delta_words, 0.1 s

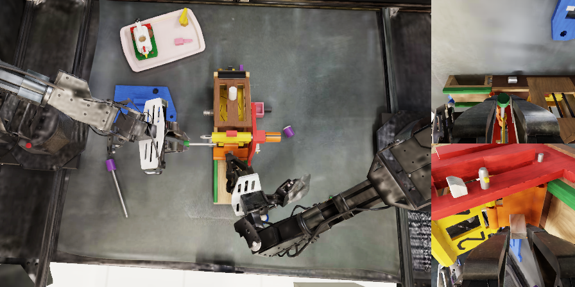R 32 780 160, -25 45 86, 0 89 -46, 14. L -75 760 195, 51 86 2, -2 -2 100, 15. Camera 863, 0 97 25, 100 0 0

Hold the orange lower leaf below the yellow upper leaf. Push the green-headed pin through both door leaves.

R close 14 L right 2 down 3 away 1 tipaway 0 close 15
